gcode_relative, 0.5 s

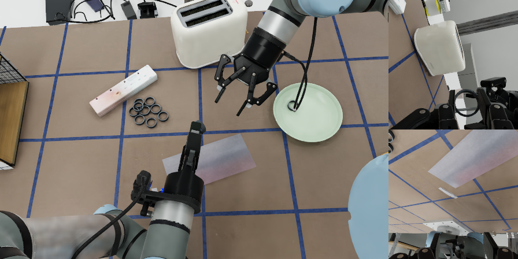R 519 -74 213, -59 53 -61, -54 -82 -18, 54. L 453 6 223, 97 -17 -16, 12 -21 97, 31. Camera 181 -21 813, 42 4 -90, -3 -100 -6

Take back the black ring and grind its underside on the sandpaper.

T1 G91 G1 X-18.4 Y22.5 Z13.5 A-2.9 B2.3 C-4.0 S53.9
T2 G91 G1 X11.3 Y-12.2 Z8.5 A-3.1 B-1.9 C1.0 S0.0
